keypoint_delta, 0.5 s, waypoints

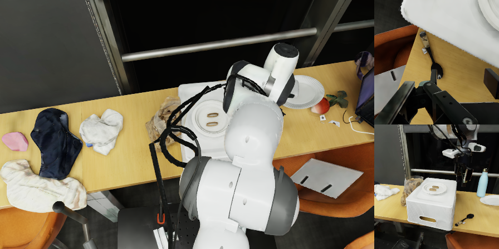R 276 945 538, -1 100 -3, -56 2 83, 65. Camera 1188, 0 89 46, 100 0 0

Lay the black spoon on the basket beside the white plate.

R592593502524500496453497478
